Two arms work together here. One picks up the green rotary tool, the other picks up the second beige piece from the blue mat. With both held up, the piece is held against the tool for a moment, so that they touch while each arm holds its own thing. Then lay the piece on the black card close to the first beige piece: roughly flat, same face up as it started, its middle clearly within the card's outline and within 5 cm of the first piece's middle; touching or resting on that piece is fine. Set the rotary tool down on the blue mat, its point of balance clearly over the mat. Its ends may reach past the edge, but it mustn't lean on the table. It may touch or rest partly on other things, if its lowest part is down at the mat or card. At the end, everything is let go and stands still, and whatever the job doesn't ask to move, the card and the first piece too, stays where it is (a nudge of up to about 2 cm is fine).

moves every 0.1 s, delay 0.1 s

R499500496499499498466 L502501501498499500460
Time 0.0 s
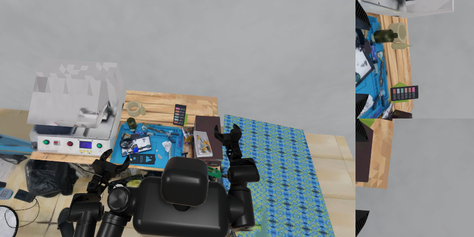C559 R574746389493526596600499507094e580777270 L434749348534527590594498466095e425716208

R498501493497498497466 L504503502497499500460
R494501485494495494470 L511505503494499501460e476476508
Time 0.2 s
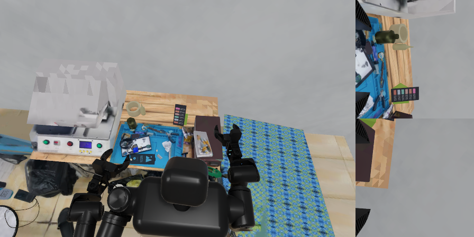C559 R574747388493527596600497508083e581777270 L434749348532528590594498467084e424715209

R493499479492494491484 L515508505491497501460e467470514
R493498474494492488500e555482502 L522512505487497502460
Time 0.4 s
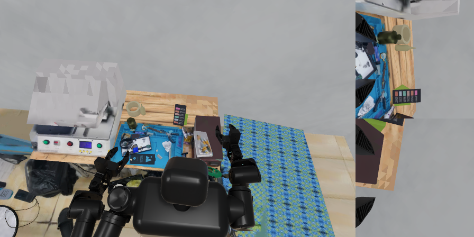C559 R572748385490533594599493513062e584776272 L435751349530533590595496470054e419712210

R497497484494496492500e559477508 L516508502491499501464
R500500479491496490500e571464516 L518506503492500502477
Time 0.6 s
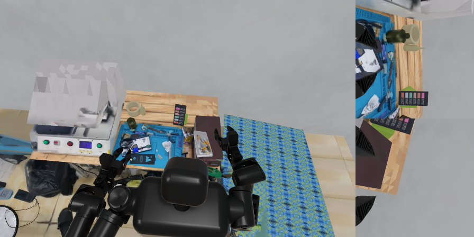C559 R570748381488536592598488518061e591774273 L438753350527541587596494473030e412707214

R498500469488493487500e584448516 L518512506487496502490
R497499460485491484500e598426510 L527515505484498502500
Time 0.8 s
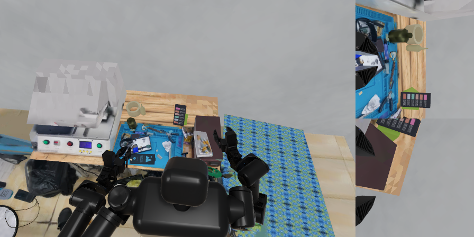C559 R568749379487540591597484521061e600770275 L440753352524545586597494476016e403699222

R498499453483490481500e603406507 L527525505481498500500e454424618
R502501462485493485500e581418502 L521519502487500500500e476463578
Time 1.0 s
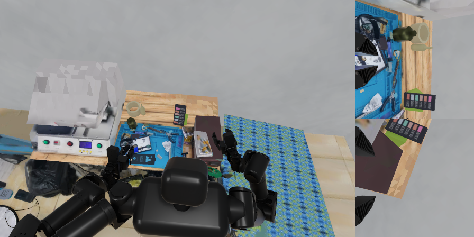C559 R566748375485544588594479527061e612761277 L443756354522553582598492480015e392682239

R508503474488497490500e550442500 L513509498495503500500
R508503492495500495500e517477500 L502502499
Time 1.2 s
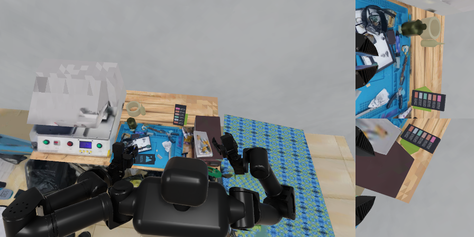C559 R566748368485553583590473533061e625749277 L447759355523559578597490479014e387675253

hold
hold
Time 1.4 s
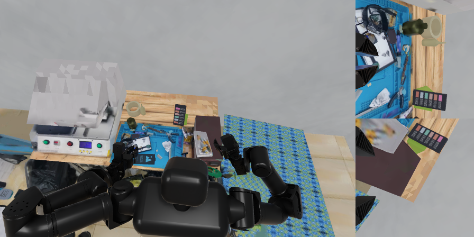C559 R567748367487556582590471534061e628745278 L448759354523559577597490479014e387674254

hold
hold
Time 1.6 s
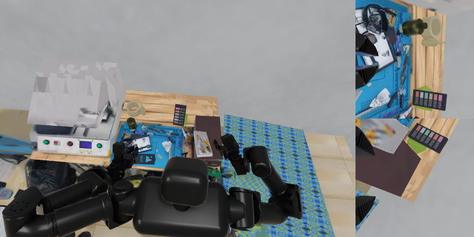C559 R567749367487556582590471534061e628744278 L448759354523559577597490479014e387675254

R499500497499500499500 L502501502498499500500
R498501494498499497500 L503502504497498500500
R495502486494495494500 L508503509494498501500
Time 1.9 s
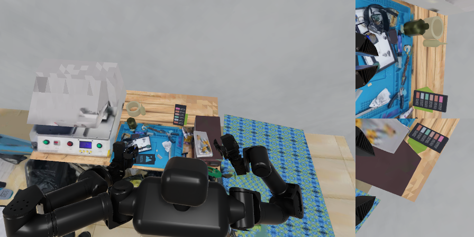C559 R568749366488557581589471534061e630742278 L448760355522561576598489481014e386675256

R493502480492493491500e525447505 L511506512491497502500
R494502477491493488500e524437509 L517505516490498502500
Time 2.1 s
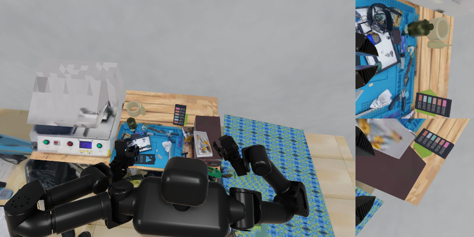C559 R566749363487561578586468539061e633735279 L449762356519566573598488485014e383678261

R491504472489492487500 L519508517488497502500
R491503473489492487500 L519508515488496502500
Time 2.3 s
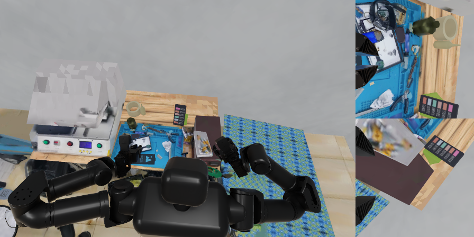C559 R565750357489568573581464546061e637723282 L452764359516573567599488489014e380685271

R491502475490491488500 L518508511488496501500
R490502475490491488500e495478531 L517510507487496501500
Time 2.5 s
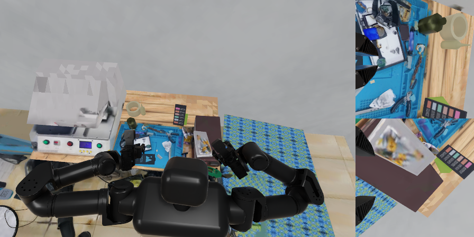C559 R564750351492574567575460553061e637717288 L456766361513579560599489493014e378694282

R490503474489491488500e496461528 L517512505486495502500
R492503475489491487500 L518513504486495502500
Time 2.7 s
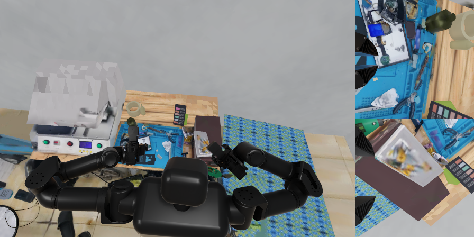C559 R562751346494580560568459561061e636712294 L458769362510585551599489498014e378704291

R493503475490491487500 L518513504487495501500
R493505476490491487500 L517513504487495501500
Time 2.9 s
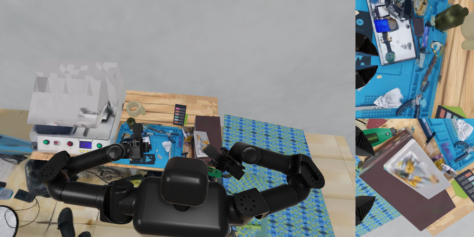C559 R560752340498585553560458568061e634703300 L462772363507590542600491503014e381714300

R494508478489491487500 L517514503486495501500
R495515479491492487500 L517514503486494501500e522512534
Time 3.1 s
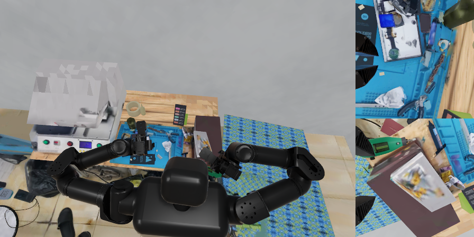C559 R559753335503588547552459575061e631695305 L465775363505594533599492508014e385721307

R495522479493494488500 L517514503486494502500e519493535
R496530482496495492500 L512511503488496503500
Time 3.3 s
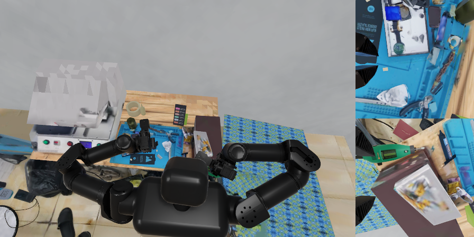C559 R558757332509590542545458579061e627690311 L469778363504597522599493513014e389723314

R498534489499497495500 L508509504491496502500
R499535489499498496500e486505519 L506509503492496502500
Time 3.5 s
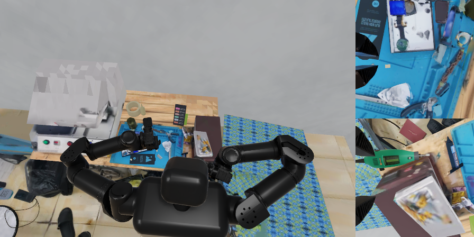C559 R557763329512590542541457580061e623689316 L472780363502599514599496516014e392721320

R499523491498498497500e488497513 L504506502495498501500
R500519493498498497500 L503508502497499501500
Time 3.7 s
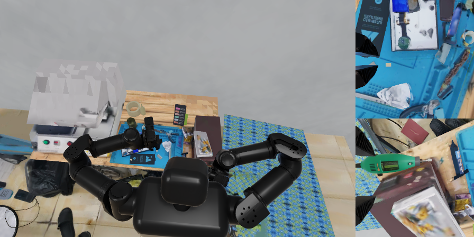C559 R557769328514590542539456581061e620690319 L473782364501600509598497519014e394721323

R500519497 L503512501496498501500e506493508
R500520495499499498500e489499511 L503513500496499501500e506491509
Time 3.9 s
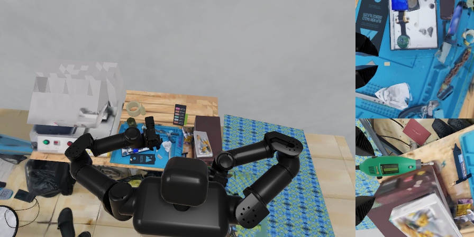C559 R557772327514589542537455581061e618690321 L474784364501600506598498520014e395720325

R500516496e487491511 L501509502498499501500
R501511498500499498500 L502507501498499500500
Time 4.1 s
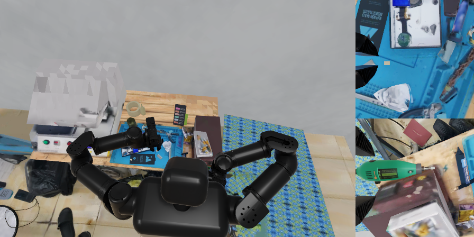C559 R556776327515589542537455582061e616690323 L474786364500600504598499521014e396719326

R501510497 L502506500
R500507498 L500505500e502491505
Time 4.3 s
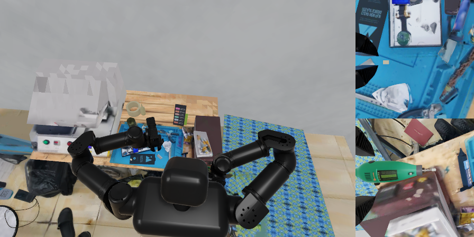C559 R557778327516589542536455582061e615689324 L475787364500600503598499522014e397719327

R500505498e487483507 L500504500499500501500e502488505
R499505499500499499500e484478508 L499502502
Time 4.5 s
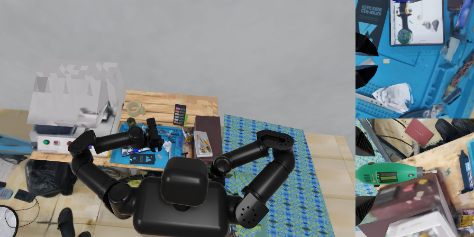C559 R556780326516589542536455582061e614689325 L475789364501600502598499522014e397718328

R502504500 L500503501499499500500
R501506498 L500504501
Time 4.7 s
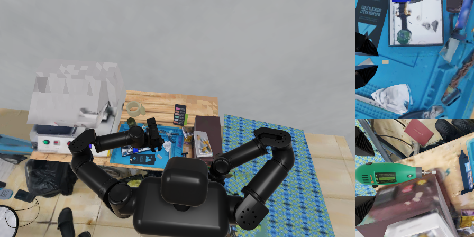C559 R556780326516589543535454582061e611685326 L475789364500600501598500522014e397716328

R500507498e487489507 L500505501499500500500
R500505498e484484507 L500504500e503491505
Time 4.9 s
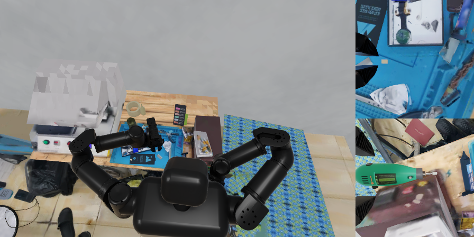C559 R556782326516589542535455582061e610684327 L475790364500600501597499523014e398716329

L500502499e502490504
L499499501
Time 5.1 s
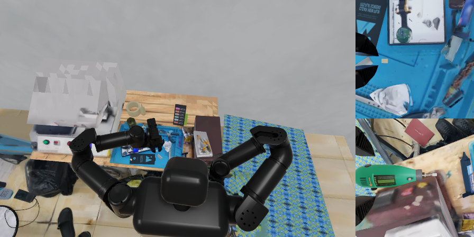C559 R556783326517589542535454582061e608681327 L475791364501600500597499522014e398715329

hold
hold
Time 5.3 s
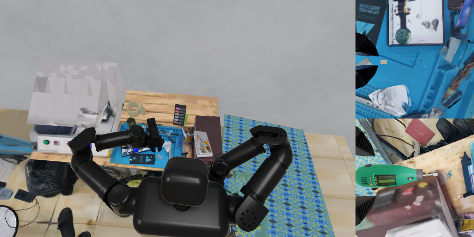C559 R557782326517589543535454582061e607681327 L475791364500600500597500522014e398714329

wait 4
R501506503501500499500 L500505503500499500500
R502511506 L500509505500498500500
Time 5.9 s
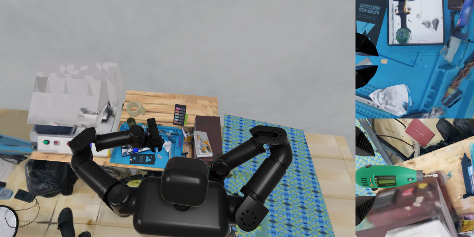C559 R557783326517589543534454582061e607681328 L475791364500600500597500522014e398714330

R504517508501501498500e490504509 L499513506
R505518509502502498500e488502509 L499513504499498501500
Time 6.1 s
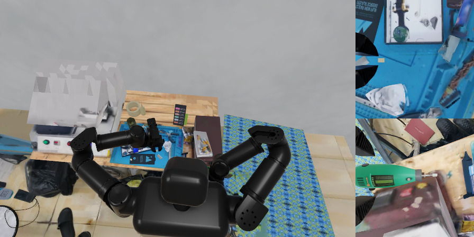C559 R557785328517588544534453581061e606683329 L476793365501600500597499523014e399715330

R505516508 L499511503e504497505
R504510504 L499507503e503494504
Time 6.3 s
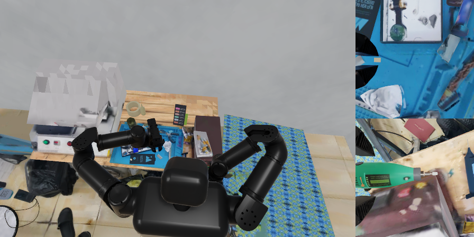C559 R557789329518587545534451580061e603683331 L476795366500600500597500524014e399715331

R502508504 L498504503
R502509504e492497504 L499505501
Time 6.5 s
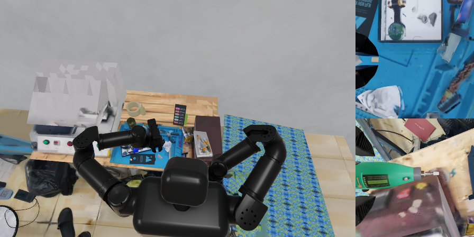C559 R558791330519587545534451580061e603684331 L476796366500600499597500525014e400714331

R502509503e491496504 L499505501
R503505503 L499505501
